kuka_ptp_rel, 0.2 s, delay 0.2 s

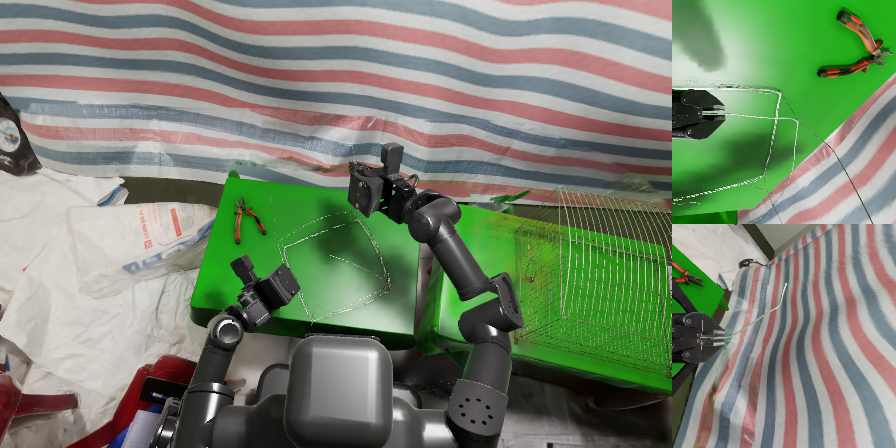R joints -51 -26 44 -79 -77 36 -14, 681 -37 307, 74 54 -40, 43 -84 -33, 1. L joints 13 23 -7 -116 84 35 42, 439 152 82, 68 -28 -68, 25 -77 58, 4. Camera 15 4 1340, 43 0 -90, 2 -100 1

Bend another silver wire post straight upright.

R: PTP_REL {A1 5.35, A2 0.57, A3 -1.54, A4 -0.68, A5 5.95, A6 -8.91, A7 4.49}
R: GRIP(0.0)
L: GRIP(0.0)
